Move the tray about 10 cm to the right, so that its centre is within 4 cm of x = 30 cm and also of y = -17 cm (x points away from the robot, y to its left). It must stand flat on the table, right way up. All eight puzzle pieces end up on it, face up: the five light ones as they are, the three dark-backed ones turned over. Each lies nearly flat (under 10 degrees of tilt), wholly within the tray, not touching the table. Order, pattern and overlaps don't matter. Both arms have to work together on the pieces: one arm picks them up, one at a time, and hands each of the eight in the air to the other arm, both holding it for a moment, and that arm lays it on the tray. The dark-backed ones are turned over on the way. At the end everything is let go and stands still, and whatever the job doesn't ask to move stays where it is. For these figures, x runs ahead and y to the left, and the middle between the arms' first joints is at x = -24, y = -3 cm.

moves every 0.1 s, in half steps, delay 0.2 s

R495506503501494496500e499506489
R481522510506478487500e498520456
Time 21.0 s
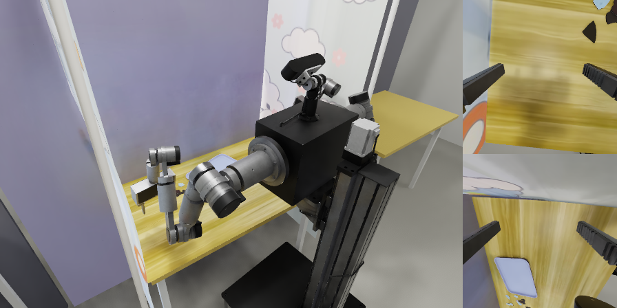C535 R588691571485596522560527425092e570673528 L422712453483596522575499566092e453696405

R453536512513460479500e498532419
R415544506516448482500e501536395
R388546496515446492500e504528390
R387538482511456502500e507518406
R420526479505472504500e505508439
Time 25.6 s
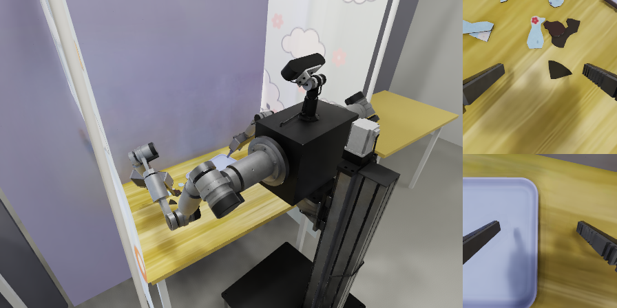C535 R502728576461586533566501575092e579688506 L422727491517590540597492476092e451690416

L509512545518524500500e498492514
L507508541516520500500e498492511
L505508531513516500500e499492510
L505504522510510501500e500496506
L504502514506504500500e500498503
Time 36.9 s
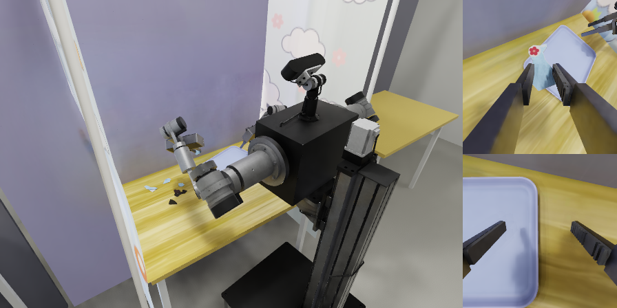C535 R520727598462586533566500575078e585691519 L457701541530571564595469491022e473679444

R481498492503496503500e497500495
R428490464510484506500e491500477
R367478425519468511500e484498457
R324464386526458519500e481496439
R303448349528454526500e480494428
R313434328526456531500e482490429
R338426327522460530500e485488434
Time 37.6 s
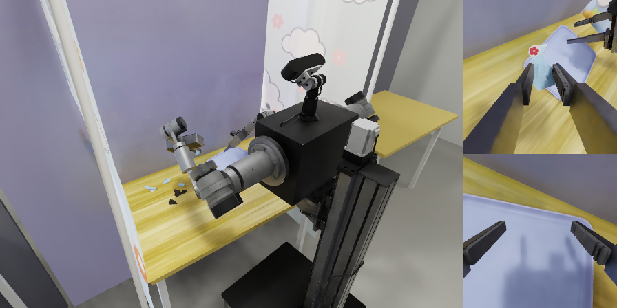C535 R484719575440572535542492590078e582690509 L457701541530571564595469491022e473679444

R378434348516468524500e487488447
R432458404510482516500e493492468
R476482464505494507500e500498487
R497498492
hold
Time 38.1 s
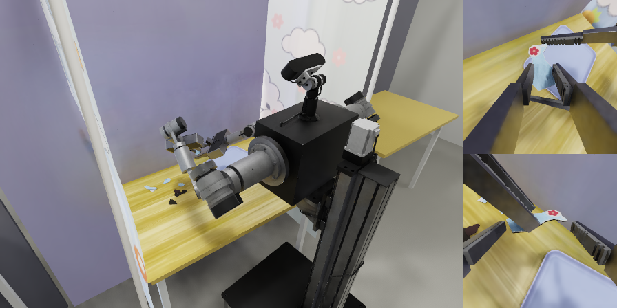C535 R457706543421555527522485596078e579688497 L457701541530571564595469491022e473679444

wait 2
R500488500
R500476497
R500480497
R500492497500500500474
R500498500500500500474e502504513
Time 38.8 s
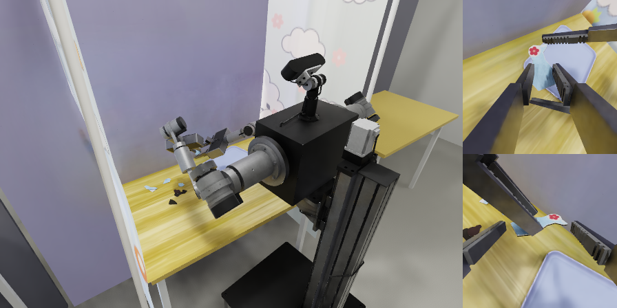C535 R457703542421555527522485596078e578688496 L457701541530571564595469491022e473679444

R500500500500500500484e502504513
R502500501500500500492
R500500500500500500492
R500500500500500500492
hold
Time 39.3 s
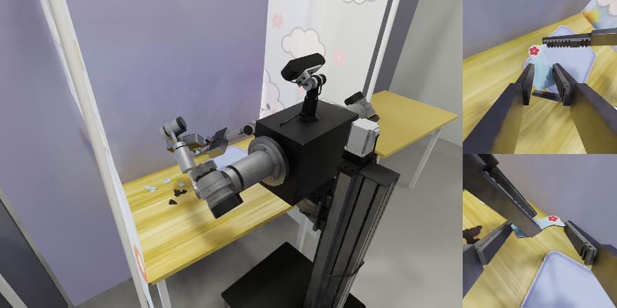C535 R457703543421555527522485596062e578688498 L457701541530571564595469491022e473679444

hold
hold
hold
L500500500500500500523
L500500500500500500523
L500500500500500500514
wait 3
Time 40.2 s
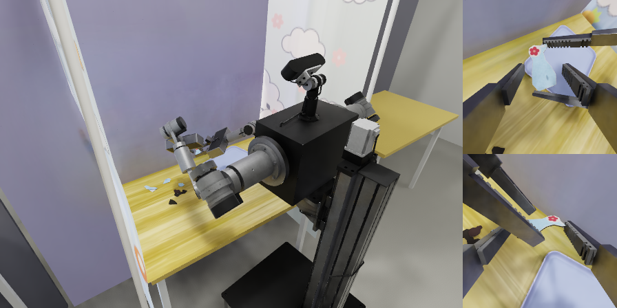C535 R457703543421555527522485596062e579688497 L457701541530571564595469491044e473679444

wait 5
R503512505497500503490e507506501
R513544522492504509490e527522499
R536582544487510512490e554538496
R560604562487516515490e570546492
R578606572488520516490e579544488
R583592566490522512490e570536486
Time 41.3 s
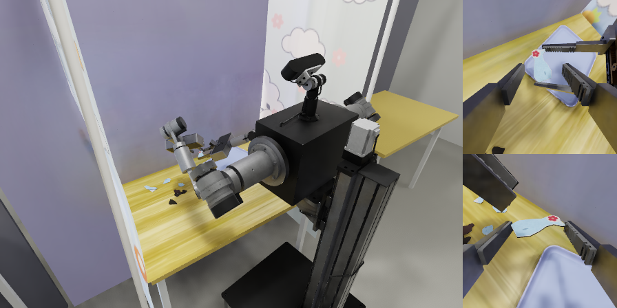C535 R461713549418550527528493596062e586693497 L457701541530571564595469491044e473679444

R560560544495516506490e545520491
R527526518499506502490e518508497
R505506504
hold
hold
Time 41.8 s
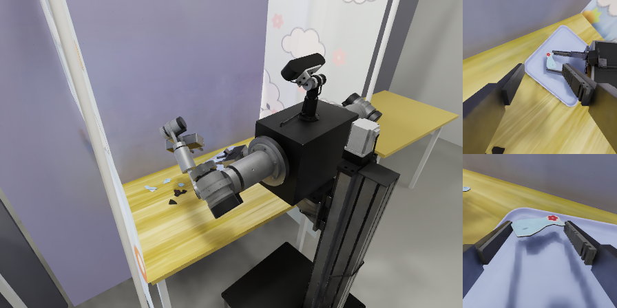C535 R476731561419546535540501592062e599700495 L457701541530571564595469491044e473679444

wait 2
L494514489494496500500e501504496
L471550457477484502500e500514487
L445590413459468505500e498524477
L428610375447454507500e499534467
L419610349443444509500e497536463
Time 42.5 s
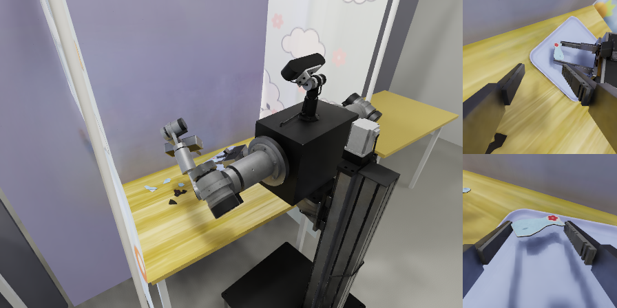C535 R476730561419546535540501592062e599700495 L450710532521581555595470508044e473681441

L421592340446440511500e497534461
L432568349453444512500e497530463
L448544376464454514500e499524470
L472520426479472509500e500514482
L489508470492490503500e500504494
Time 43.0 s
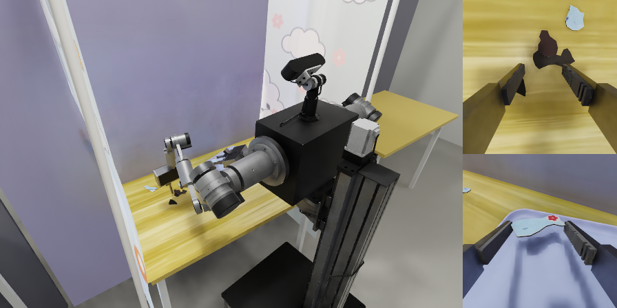C535 R476730561419546535540501592062e599700495 L433731496495598519580493560044e472689433

L497502495
hold
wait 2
L497508497e500502497
L488520495e495506490
L487524494e494506489
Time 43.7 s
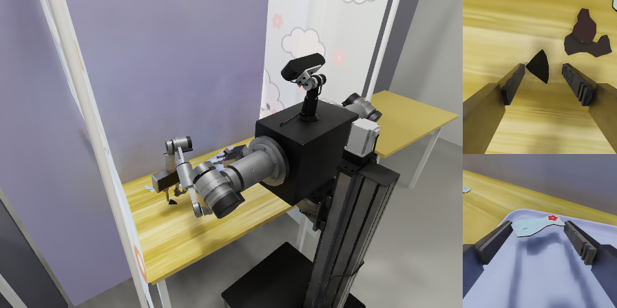C535 R476730561419546535540501592062e599700495 L430733489490599512574499567044e472691431

L493512496e497504495
hold
hold
hold
hold
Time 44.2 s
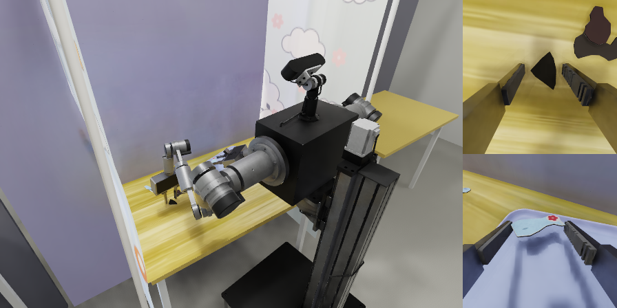C535 R476730561419546535540501592062e599700495 L428736488490599511574500567044e472691429

R500512500
R500524500
R502520501
R501514498 L501508498
R500512500 L501514498
R500510500 L501514498
R500506500 L501512498
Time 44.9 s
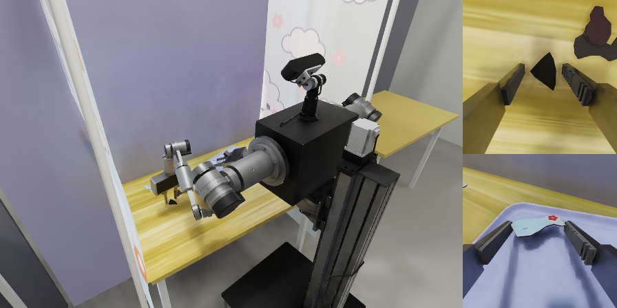C535 R475735561418546535540501592062e600701496 L428738488490599512574500567044e472692429

R500502500500500500514 L500506500500500500483
R500502500500500500512 L500502500500500500483
R500500500500500500506 L502500501500500500491
L501500498500500500495
L501500498500500500495
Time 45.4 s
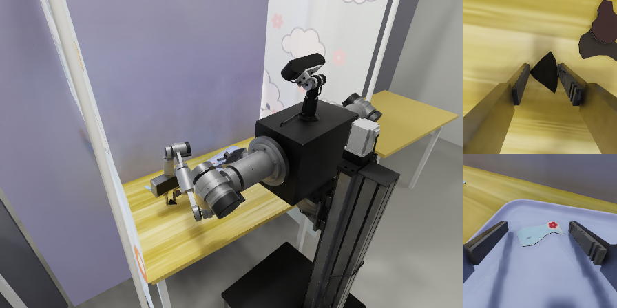C535 R475735561418546535540501592073e600701496 L428739488489599512574500567033e472692428

L500500500500500500495
R500488500500500500494 L500494500500500500507
R500476500500500500494 L500488500
R502474501 L500486500
R500472500 L500484500
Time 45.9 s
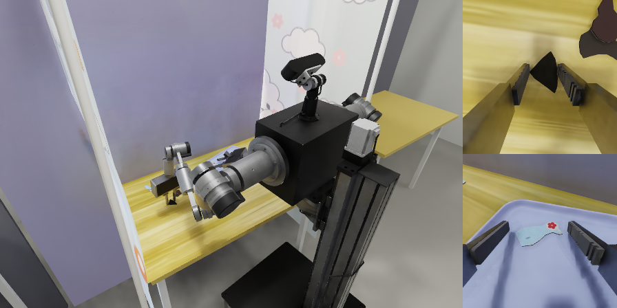C535 R476733561419546535540500592068e600701496 L428738488490599511574500567033e472692428

R500480500 L500488500
R498480499 L499488502
R500474500 L500486500
R500472500 L500484500
R500472500 L500484500
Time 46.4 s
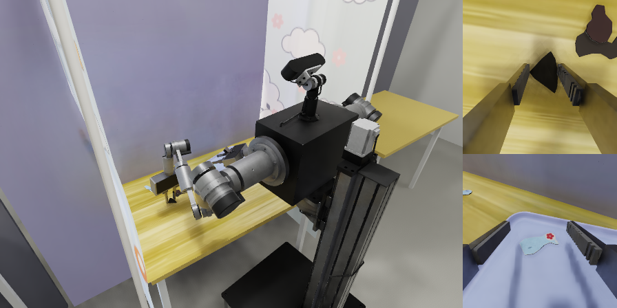C535 R476727561419546535540500592068e598700494 L428735488490599511574500567033e471691429

R500478500 L499488502
R500490500 L499494502
hold
hold
hold
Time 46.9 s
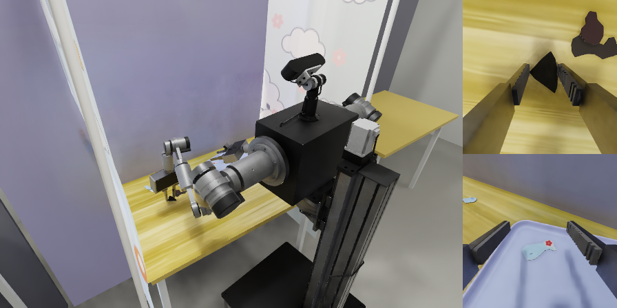C535 R476722561419546535540500592068e597699493 L428733488490599511574500567033e471690430

L499496510503502500500e497500500
L499484538516512500500e490500497
L501466572529524503500e479500490
L509446600539534504500e472500487
L523424617549542505500e465498483
L540402619554546507500e462498480
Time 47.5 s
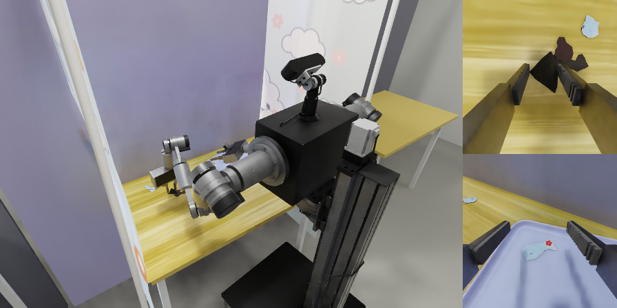C535 R476722561419546535540501592068e596699493 L429727499491596528582491556033e468690429

L563384614557550507500e459498478
L581374599556548503500e459494480
L592372574551546502500e462494480
L595378550547542504500e464494480
L586394529540536500500e470494482
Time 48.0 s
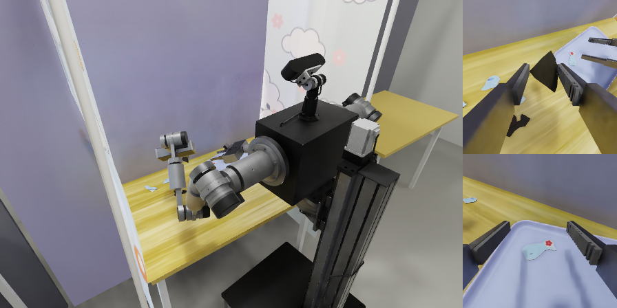C535 R476722561419546535540501592068e596699493 L447694531513565575598479501033e457689424

L566422515528526498500e479496487
L540454505516514500500e487498491
L516484500506504500500e495500496
hold
hold
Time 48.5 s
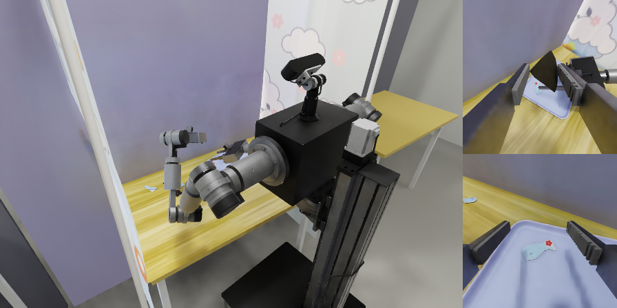C535 R476722561419546535540501592068e596699493 L461677535529548583596482478033e452688421

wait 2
R500502497494502500500e496498499
R495508493475506505500e490494502
R489514485453508512500e482492506
R484510476432512518500e477488509
R477502462414514524500e472484511
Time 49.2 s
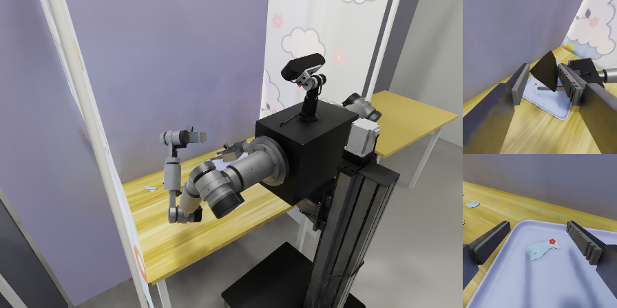C535 R475724559418549529543520588068e594697494 L461676535529547583596482477033e452688421

R469482450400514527500e467480511
R466456442393512529500e465478513
R463428439390508532500e465476513
R466404442389502534500e465474513
R475384449393498535500e467474511
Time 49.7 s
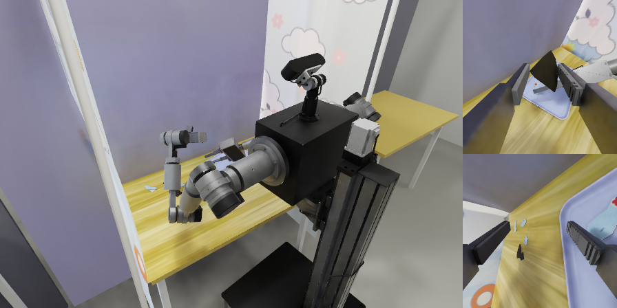C535 R467716546407537495535590525068e586693497 L461676535529547583596482477033e452688421

R486374461403494533500e471478509
R495378472415490532500e474478509
R503392487431490528500e479482509
R508420494452490519500e485486505
R507452498474494512500e490492505
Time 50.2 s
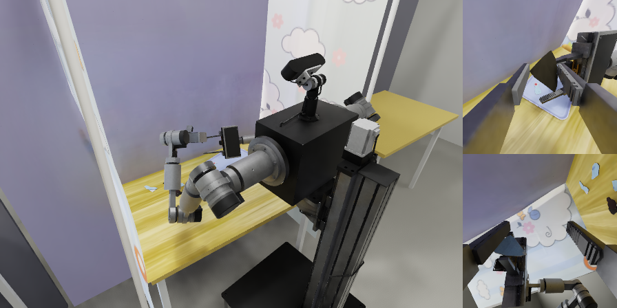C535 R464688537403497474511586450068e579687499 L461676535529547583596482477033e452688421

R503484500490498505500e496498502
hold
hold
hold
hold
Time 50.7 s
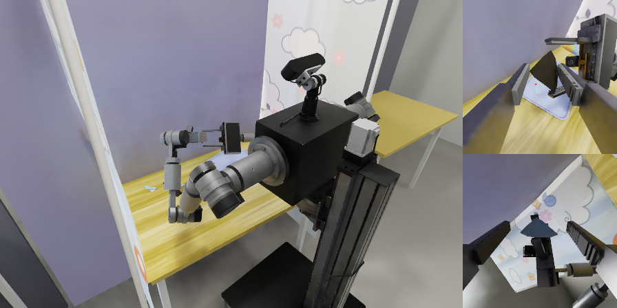C535 R465679536405485472507576436068e577685499 L461676535529547583596482477033e452688421

R494494492e498496493
R484480476e493492481
R484478470e492490475
R493488484e496494486
hold
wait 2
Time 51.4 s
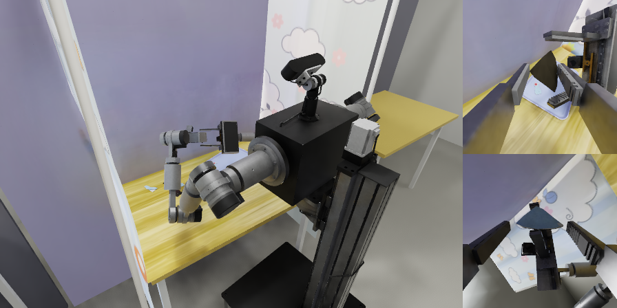C535 R463676532405484472507576436068e576684496 L461676535529547583596482477033e452688421

hold
R500500500500500500474
R500500500500500500474
R500500500500500500484
R500500500500500500492
R500500500500500500492
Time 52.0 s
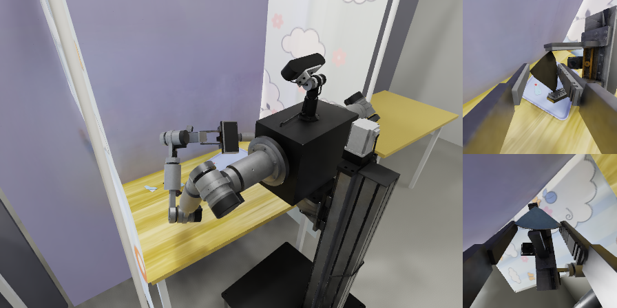C535 R463676532405485472507576436051e576684496 L461676535529547584596482477033e452688421

R500500500500500500492
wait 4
L500500500500500500515
L500500500500500500515
L500500500500500500507
hold
hold
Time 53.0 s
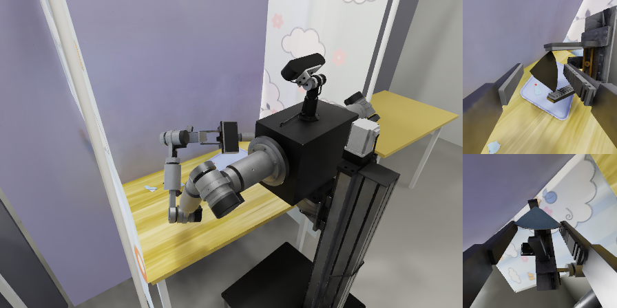C535 R463676532405485472507576436051e576684496 L461676535529547584596482477047e452688421

hold
L497496495
L495492488
L498494493
hold
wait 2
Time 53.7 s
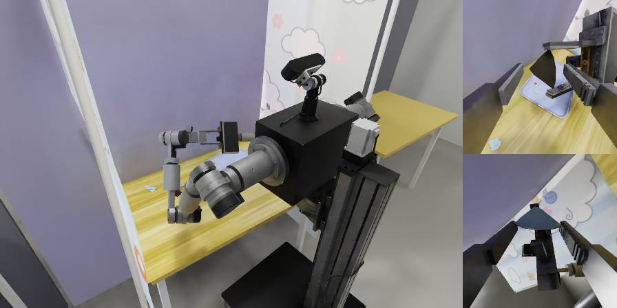C535 R463676532405485472507576436051e576684496 L461675533529547583596482477047e451688420

R500510500505500497490e502502501
R500536500523502491490e508508499
R503568500546506484490e515516497
R510596503565506477490e524522494
R521618510582502473490e530526496
R531628522595500469490e535530496
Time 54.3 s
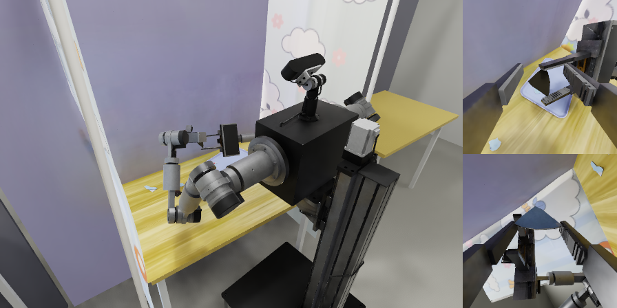C535 R463686531404500472513589456051e578686496 L461675533529547583596482477047e451688420

R542626534604496465490e542532494
R553616543608488466490e545532494
R559600545608482466490e546530492
R560576546604480468490e549528489
R556550545597478470490e546526489
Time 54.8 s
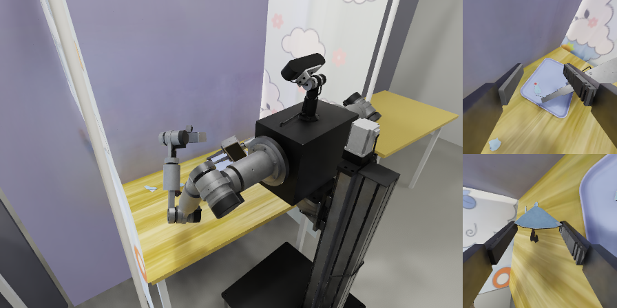C535 R473718539412547493538579547051e588694494 L461675533529547583596482477047e451688420

R548530536586478474490e542522491
R538514527569480478490e538516493
R527506518551484483490e528512495
R515502510529490491490e517506496
R506500502510496498490e507502498
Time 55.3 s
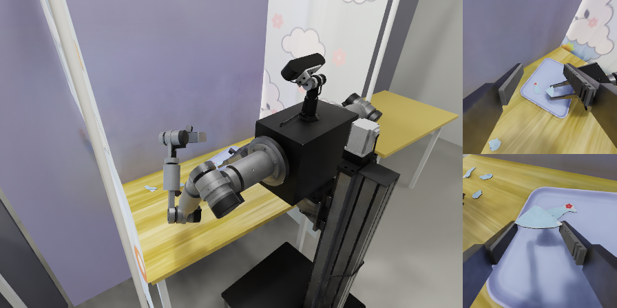C535 R485728549424561522535510593051e599700492 L461675533529547583596482477047e451688420

hold
hold
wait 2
L496504502497498500500e499498502
L484522510491492495500e502496510
L469542518482482487500e507494519
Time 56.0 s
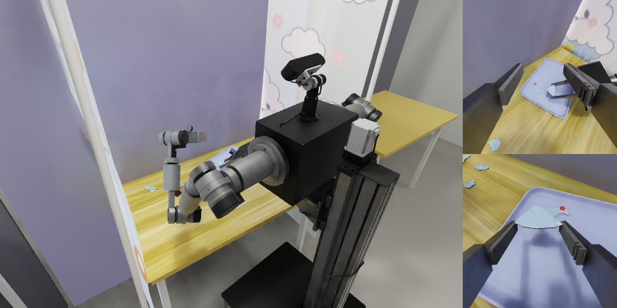C535 R487728550425561525533501594050e601701492 L461675533529547583596482477047e451688421

L459562523472474484500e511488528
L452574525467468483500e514484536
L451586521463462479500e517482541
L451598514459458478500e519478545
L456600502456454481500e522474548
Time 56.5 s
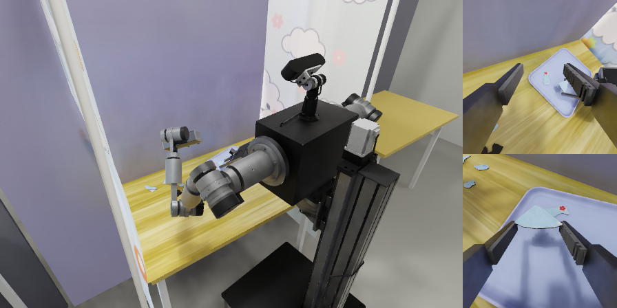C535 R487728550425561525533501594050e601701492 L451691538518563575594466506047e454685427

L461602490452452482500e524470549
L470592480454452487500e524466549
L476580469457452492500e526468546
L481570460457452498500e527466542
L487558454460456500500e526466541
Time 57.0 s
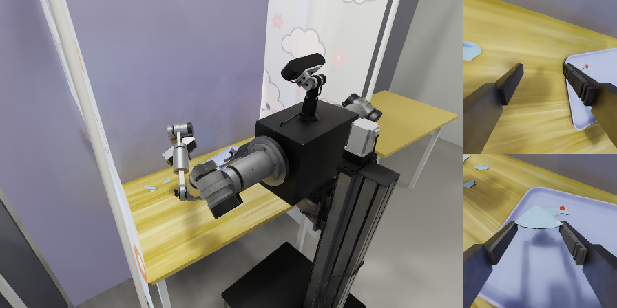C535 R487728550425561525533501594050e601701492 L441719536503589546572466561047e460678439

L489544454465462504500e524468534
L495530459471468506500e522470530
L496522462477474509500e517478523
L497510473484480507500e513484516
L497504485492490503500e508488509
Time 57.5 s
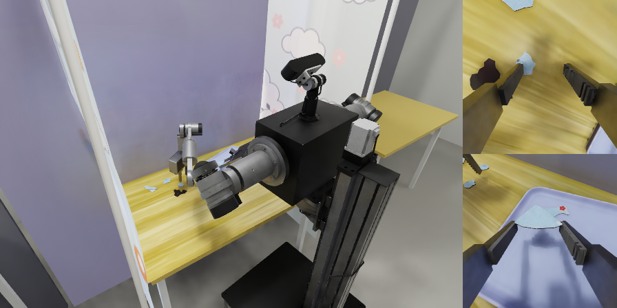C535 R487728550425561525533501594050e601701492 L437733523488599510540495591047e466670449

L498500496e503496503
hold
hold
hold
hold
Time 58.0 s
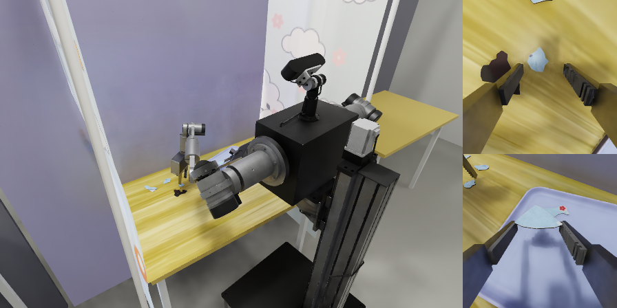C535 R487728550425561525533501594050e601701492 L437733521486599506536500593047e467668450

L494508498e498500499
L485524495e494506495
L484526494499502502500e494508492
L493512496e497506495
hold
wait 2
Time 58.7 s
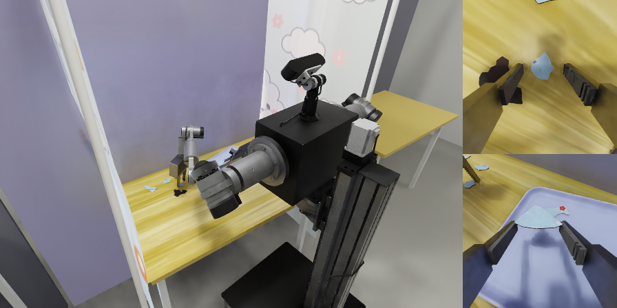C535 R487728550425561525533501595050e601701492 L435737520485599506537500593047e467669450

hold
R500512500 L498500499500500500493
R500524500 L498502499500500500493
R500526500
R500522500
R500516500
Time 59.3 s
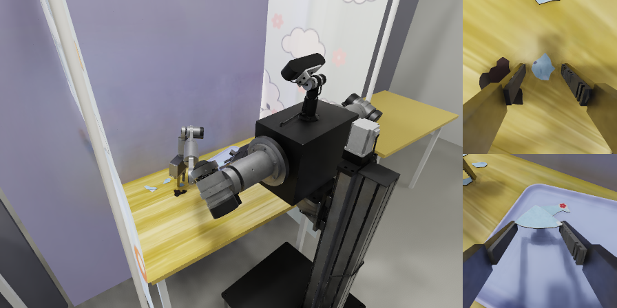C535 R486731550425561526533501594050e602701492 L435737520485599506537500593042e467669450

R500512500 L500506500
R500512500 L500512500
R500510500 L498512499
R500506500 L498510499
R500502500500500500514 L500504500500500500483
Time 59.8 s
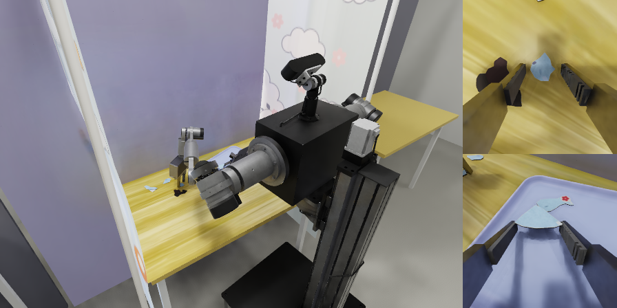C535 R486735550425561526533501594050e603701492 L435738520485599506537500593041e467669449

R500500500500500500512 L500500500500500500483
R500500500500500500506 L500502500500500500490
L500502500500500500495
L500500500500500500495
L500500500500500500495
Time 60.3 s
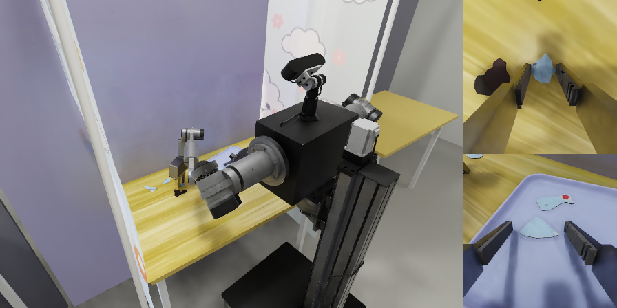C535 R486735550425561526533501594062e603702492 L434739520485599506537500593029e467669449

R500490500500500500489 L500490500500500500507
R500480500500500500489 L500476500
R500474500500500500494 L500472500
R500476500 L500472500
R500480500 L500476500
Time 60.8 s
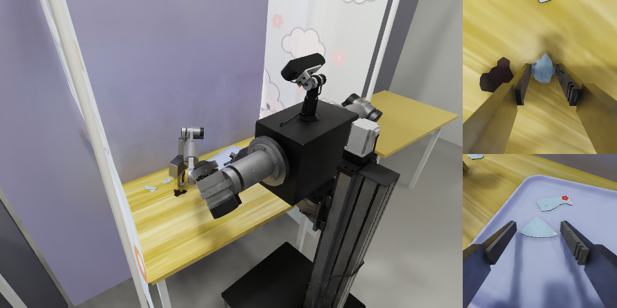C535 R487734550425561525532500595052e603701492 L434737520485599505537501593029e467669449

R500490500 L500488500
hold
hold
hold
L505490507503506500500e498500499
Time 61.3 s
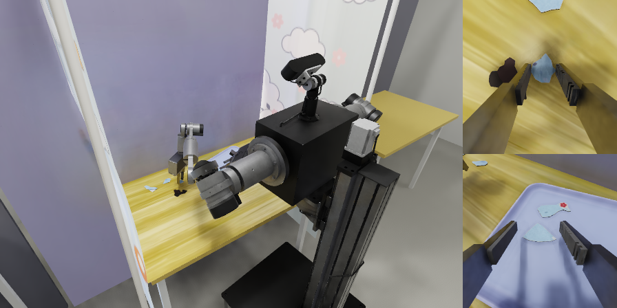C535 R487730550425561525532500595051e602701492 L434733519485599505537501593029e466668450

L520462523504522498500e495492503
L540430540507542498500e491478511
L558402550510560498500e491472513
L573390547510572501500e488464516
L585384536510580503500e487462515
L585392523508580507500e490462515
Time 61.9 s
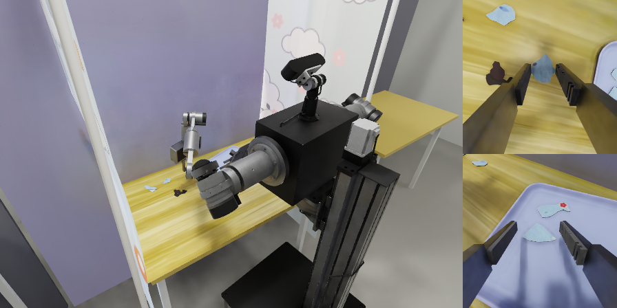C535 R487730550425561525532500595051e602701492 L445716528491598516569495573029e465664452

L577410508505572507500e491464513
L561434500503556508500e492474509
L538460496502534507500e496484505
L514486499502512501500e499494502
hold
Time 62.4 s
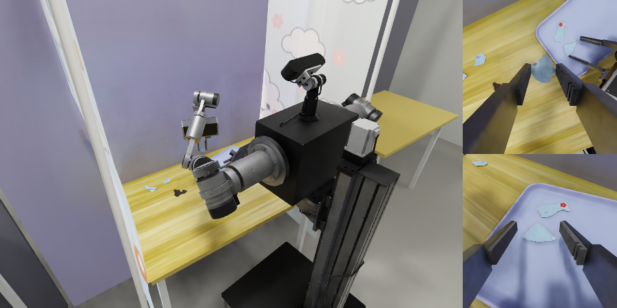C535 R487730550425561525532500595051e602701492 L465692532499597525599497517029e462655455

hold
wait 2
R488486492502496504500e496498502
R455448472505482512500e487496512
R422402449509466523500e477494527
R413368436511458533500e470492535
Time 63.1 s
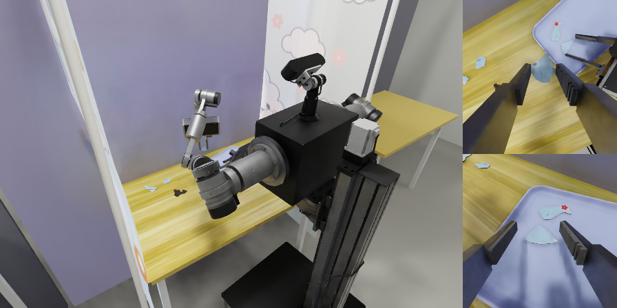C535 R483726547421558522527500596051e600700493 L466691532499597525599497514029e462655455

R420356434514458536500e470490535
R442376442514466530500e474490528
R469420463509480521500e486494517
R489468488503492508500e495498506
R498496499
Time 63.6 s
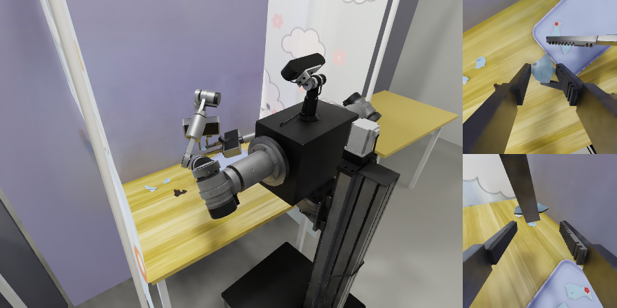C535 R465693532405532499496491600051e594699500 L466691532499597525599497514029e462655455

hold
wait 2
R497494500
R496490502
R497494500500500500474
R500500500500500500474
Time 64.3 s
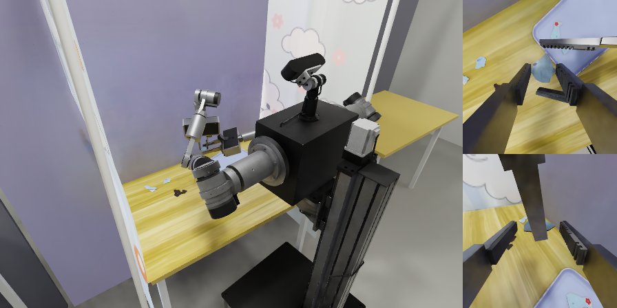C535 R465692532405531497494491599051e593698501 L466691532499597525599497514029e462655455

R500500500500500500484
R500500500500500500492
R500500500500500500492
R500500500500500500492
hold
